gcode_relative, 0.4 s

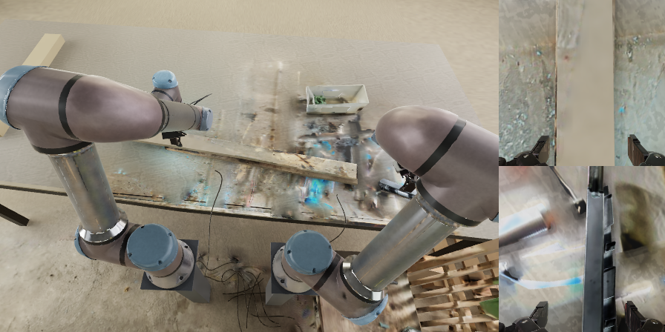R 339 -649 49, 1 -1 -100, -93 37 -1, 88. L 509 242 60, 0 0 -100, -99 17 0, 87. Camera -189 -41 976, 53 0 -85, 3 -100 2

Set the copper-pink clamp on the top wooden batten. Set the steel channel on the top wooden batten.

T1 G91 G1 X-6.9 Y-7.1 Z-0.2 A0.4 B-0.1 C-0.2 S87.2
T2 G91 G1 X0.0 Y0.0 Z0.0 A0.0 B0.0 C0.0 S87.6
